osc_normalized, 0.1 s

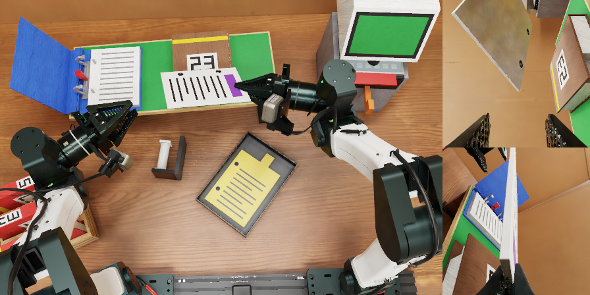R 380 -15 259, 20 98 0, 46 -9 88, 4. L 341 214 255, 59 -80 0, 0 0 -100, 40. Camera 16 22 931, 34 1 -94, -3 -100 -2

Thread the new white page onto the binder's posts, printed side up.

[0.011, -0.017, -0.014, -0.015, -0.145, 0.036, 1.00, -0.005, -0.071, -0.003, 0.001, 0.001, -0.054, 0.18]
